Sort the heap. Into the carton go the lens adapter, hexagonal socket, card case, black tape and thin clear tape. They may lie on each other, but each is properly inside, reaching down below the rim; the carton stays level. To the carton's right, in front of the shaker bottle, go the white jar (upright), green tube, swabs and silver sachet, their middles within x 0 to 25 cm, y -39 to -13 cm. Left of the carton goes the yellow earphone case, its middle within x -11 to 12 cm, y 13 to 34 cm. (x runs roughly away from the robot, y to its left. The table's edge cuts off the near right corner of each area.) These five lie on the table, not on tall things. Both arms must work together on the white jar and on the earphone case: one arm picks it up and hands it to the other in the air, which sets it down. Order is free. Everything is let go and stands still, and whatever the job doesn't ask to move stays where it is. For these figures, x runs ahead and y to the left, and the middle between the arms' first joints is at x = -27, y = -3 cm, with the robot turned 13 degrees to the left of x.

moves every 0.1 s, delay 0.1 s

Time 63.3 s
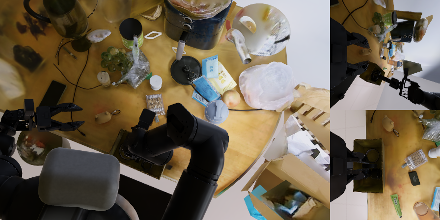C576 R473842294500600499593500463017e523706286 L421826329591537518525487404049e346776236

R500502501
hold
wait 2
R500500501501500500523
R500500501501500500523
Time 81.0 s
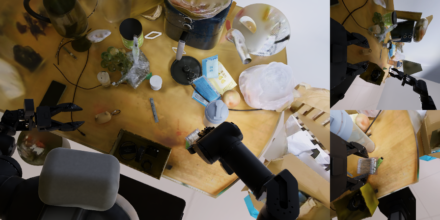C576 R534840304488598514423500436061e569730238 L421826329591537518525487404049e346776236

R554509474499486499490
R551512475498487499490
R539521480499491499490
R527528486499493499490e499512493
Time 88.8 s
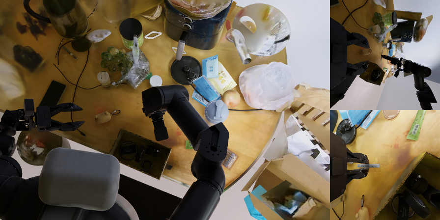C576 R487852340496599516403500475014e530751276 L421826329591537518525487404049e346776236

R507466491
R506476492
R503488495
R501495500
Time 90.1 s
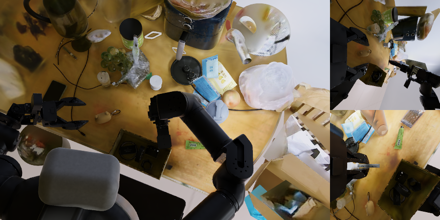C576 R495836330499598518400501491014e546749264 L427828334589545513521488403070e346777246

R527489449500526501490 L555496537505514514500
R527493450500525501490 L555497538505514514500
R528502446499523501490 L554498537504513514500
R532509445499523500490e518503436 L555498537504513513500
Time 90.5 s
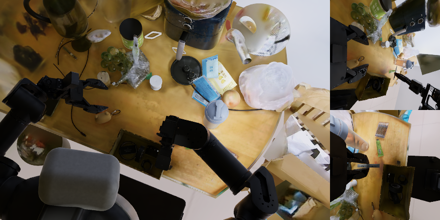C576 R508831311505598517405500530014e560752241 L447829349578562501505496400073e353780275

R531521446499525500490e512503439 L555498537504514513500
R528530448499526501490 L555499537504513514500
R519536460499521501490 L555501536504513515500
R512539472499518501490 L554503534504514516500
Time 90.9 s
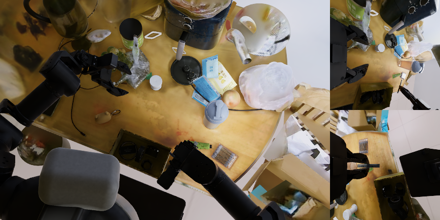C576 R522840292511598514422500563014e565752219 L468830364563577491486500401073e373775303

R504534484499510501490 L542509522503509510500
R502528490 L530513511501504505500
R499520497 L512513503499501503500
R499517498 L505503500
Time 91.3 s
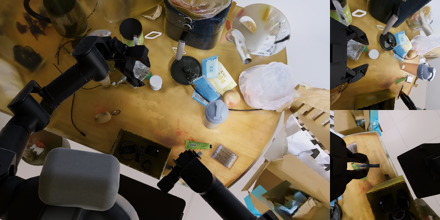C576 R525852287513598512431500572014e564755215 L482834372551585487476500403073e395767315

R499512499 L501498501
R499510499
R499506500e496506498
R498503499e497505497
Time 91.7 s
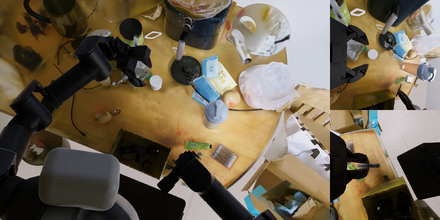C576 R524856286512598512431500572014e563756215 L483835372551585487475500403073e396767315

hold
hold
hold
R500501500500500500514
R500501500500500500513
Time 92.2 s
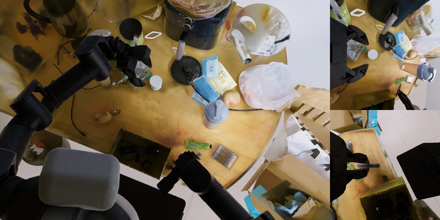C576 R524856286512599512431500572014e562758215 L483834372551585487475500403073e396767315

R500500500500500500510
hold
hold
hold
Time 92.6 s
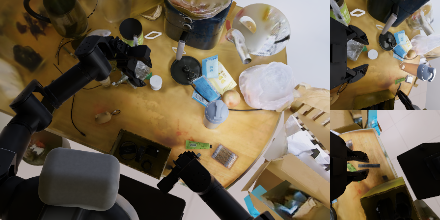C576 R524857286512599512431500572025e563757214 L483834372551585487475500403073e398767315

hold
R499485499 L507512498
R499469499 L514523497
R499451501 L515525494
R499440501 L513521495
R499447503 L510516497
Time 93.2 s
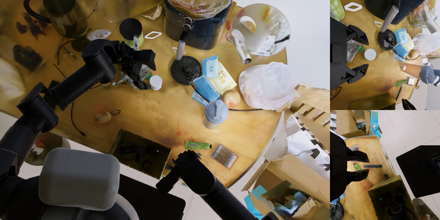C576 R523842285512599511431501572025e565753213 L487842371551585487475500403073e402767314

R500459503 L508513497
R500478502 L506510498
R501492502 L504507499
L503503499e500497503
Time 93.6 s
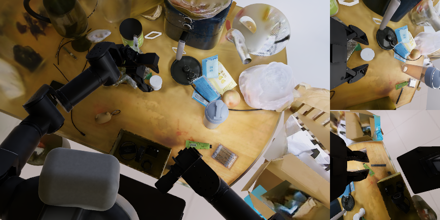C576 R523829286512598512430500572025e568747212 L490847370551585487475500403073e406767314

Le498497503
L498501501
L499501501
hold
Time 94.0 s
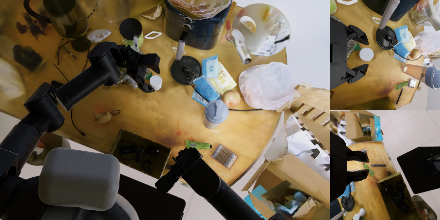C576 R523829286512598512431500572025e568747212 L491847370551585487475500403073e407766314

hold
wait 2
L500501500500500500460
L500500500500500500460
L500500500500500500460
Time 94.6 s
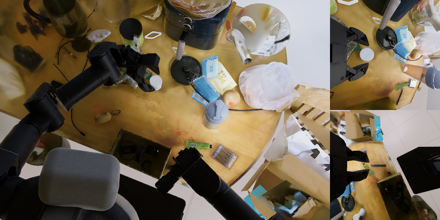C576 R523829286512598512431500572025e568747212 L491847370551585487475500403060e407766314

L500500499500500500460
L500500500500500500460
L500500500500500500460
L499491499
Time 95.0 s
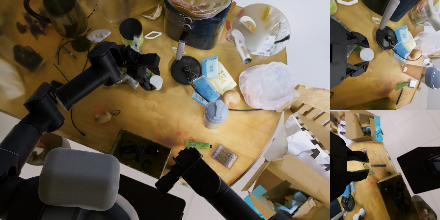C576 R523829286512598512431500572025e568747212 L491847370551585487475500403053e406766314

L500480499
L504467494
L507460490
L509466488
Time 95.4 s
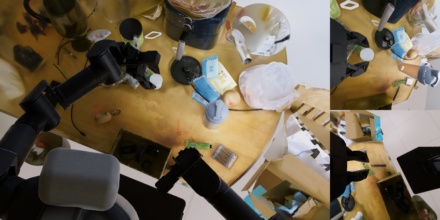C576 R523829286512598512431500572025e568747212 L492838368551585487476499403053e403766315

L508476488
L503490493
L501497497
hold
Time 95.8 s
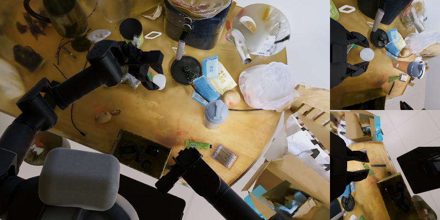C576 R523829286512598512431500572025e568747212 L494829365551585487475500403053e401766315

hold
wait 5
R496497507500503504540 L501497490502499496490
R492493513501507509540 L503494479504498492490
R490487523502512514540 L504491462505497486490
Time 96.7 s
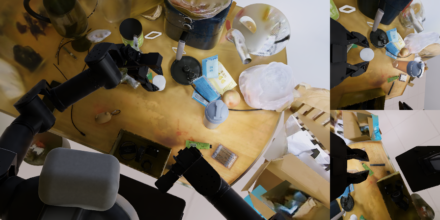C576 R522828286508599511433497574044e568747212 L495829362554583490477503403053e397769312

R488485527502515517522 L506487450507495482490
R489483531502516517511 L505486440507495480490
R487484531502516518500 L506484435508495479490
R487484531502516518500 L505484435508494479490
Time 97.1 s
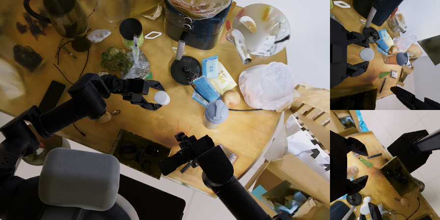C576 R515822297485598514453481586075e568746214 L498823343574567504487520403053e381783294

R487484529501516518500 L506484433507494478490
R487484529502516519500 L503489445505495483490
R487484529502516519500 L501494456503497488490
R490488523501512514500e494513501 L501496478502498493490
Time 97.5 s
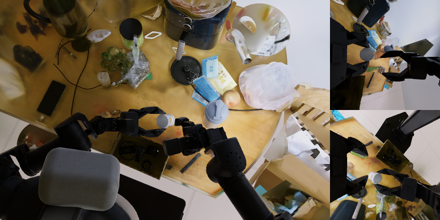C576 R509815309462590522482470593075e567748216 L500816320589543516502532405053e369790268

R492491518501509511500e494513501 L500501491
R495496509500505506500
R501500503 L500499502
L500499502
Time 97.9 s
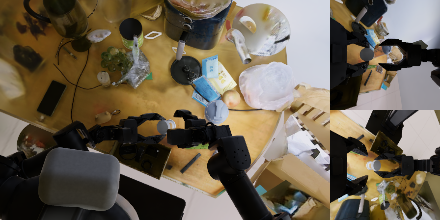C576 R506812314454585527496467594075e565752216 L500816316590540517504533406053e367790263

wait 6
R495509503
R491519507
R488522506
R489520505
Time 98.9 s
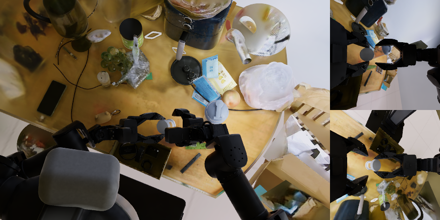C576 R504816317454585527496467594075e564755218 L500816317590539518504533406053e367790263

R490516504
R492513502
R494510502
R496508501
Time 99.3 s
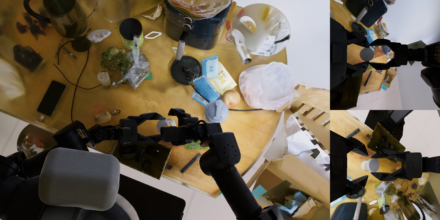C576 R501822318454585527496467594075e562759221 L500816317590539518504533406053e367790263

R497504500
R499502500
hold
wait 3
R499500500500500500460
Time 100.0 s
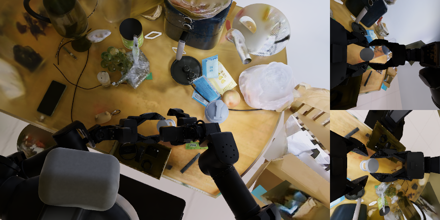C576 R500824319454585527496468594075e561759221 L500816317590539518504533406053e367790263

R500500500500500500460
R500500500500500500460
R500500500500500500460
R500500500500500500460
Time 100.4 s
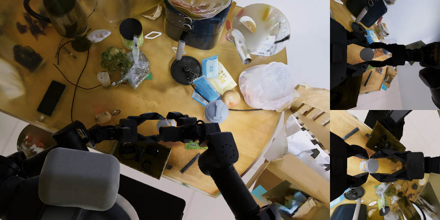C576 R500824319454585527496468595050e561759221 L500816317590539518504533406053e367790263

R500500500500500500460
hold
hold
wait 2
L500500500500500500522
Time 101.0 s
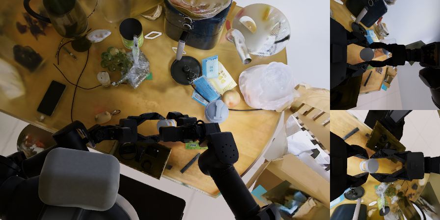C576 R500824319454585527496468595050e561759221 L500816317590539518504533406053e367790263

L500500500500500500522
L500500500500500500519
L500500500500500500509
hold
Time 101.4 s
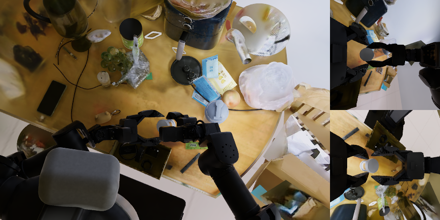C576 R500824319454585527496468595050e561759221 L500816317590539518504533406072e366790263

hold
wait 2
L487494498
L474488495
R511504489500505505490 L456489500498499504500
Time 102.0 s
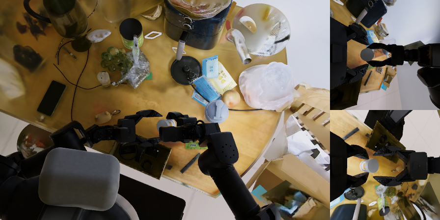C576 R500824319454585527496468595050e561759220 L497814316590539518504533406073e364789262

R521508479499510509490 L444491505495497508500
R537515465497516513490 L441495516495496510500
R541516458498519516490 L443500521495496510500
R549521453496521516490 L442503525495495510500
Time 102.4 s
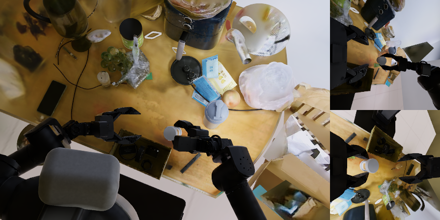C576 R509826310445576536517468593050e565752208 L476812318585550517504526403073e351782260

R546521453495520517490 L442503525494495510500e481486498
R548523452495520516490e502475475 L442504526494495511500e484487500
R548523452495520516490 L442503527494494511500
R544525454495520516490 L442502526495494510500
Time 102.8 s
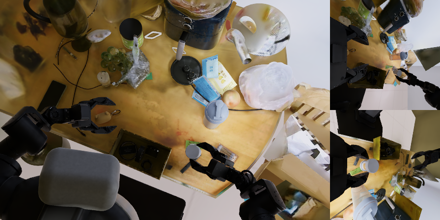C576 R527832293440562550550480584050e567740194 L452814327575564516507516402073e343776261

R543527456496520516490 L442502526495495510500
R530533466496516513490 L441504526494495511500
R518539476496512511490 L441504527494495511500
R506529491499507506490 L453503521495496509500
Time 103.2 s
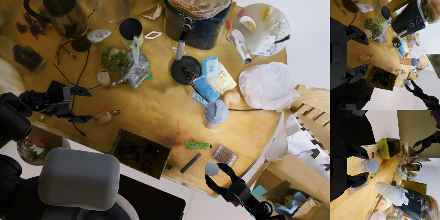C576 R542842279442552563572497569050e564745189 L429815336564575514511508401073e336770264

R503524497 L463503517497496507500
R501515501 L481501508498498504500
R501513500e489519501 L493501503
R500509500e491514500
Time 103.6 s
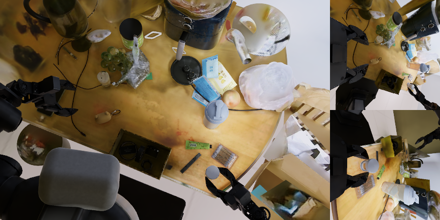C576 R543851277443550565575500566050e558755189 L417816342557581513515505401073e333766267

R501506501
R501504500
hold
hold
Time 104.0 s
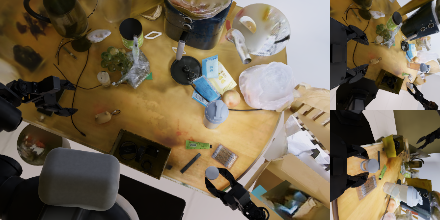C576 R543854277443550565575500566050e556759189 L417816342557581513515505401073e333765267

hold
hold
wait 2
R500499500500500500514
R500499500500500500513
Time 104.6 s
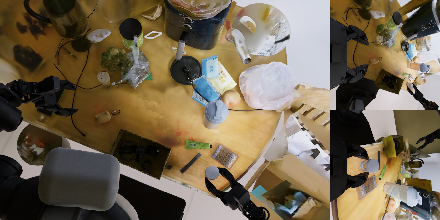C576 R543854277443550565575500566050e556759189 L417816342557581513515505401073e333765267

R500500500500500500511
hold
hold
hold
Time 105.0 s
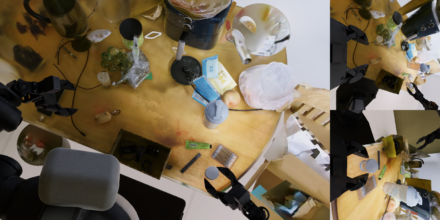C576 R543854277443550565575500566061e557757189 L417816342557581513515505401073e333765267

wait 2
R506487493
R512473486
R517457481
R515447479
R510453483
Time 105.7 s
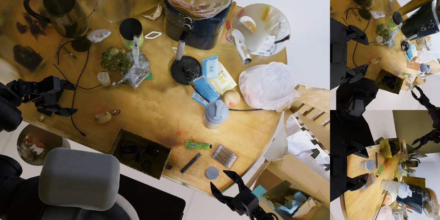C576 R549840273444550566576499565061e562744187 L417816342557581513515505401073e333765267

R504465486
R499483491
R498499493
R497502497
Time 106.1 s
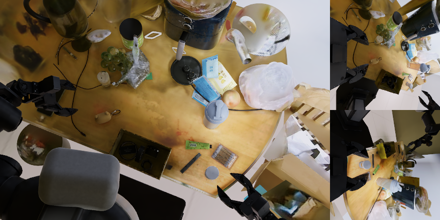C576 R551827269443550565575499566061e569727192 L417816342557581513515505401073e333765267

hold
hold
hold
hold
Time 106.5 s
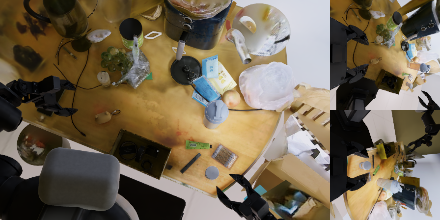C576 R551827269443550565575499566061e569727192 L417816342557581513515505401073e333765267

hold
hold
hold
hold
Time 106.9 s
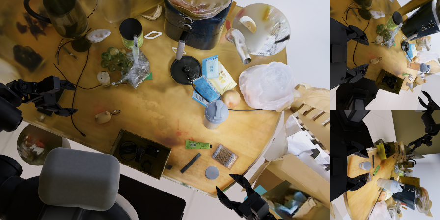C576 R551827269443550565575499566061e569727192 L417816342557581513515505401073e333765267

hold
hold
hold
hold
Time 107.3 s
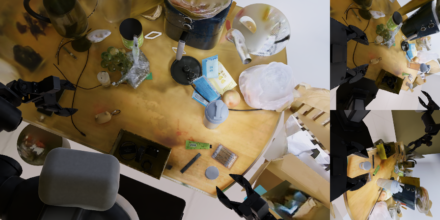C576 R551827269443550565575499566061e569727192 L417816342557581513515505401073e333765267

done
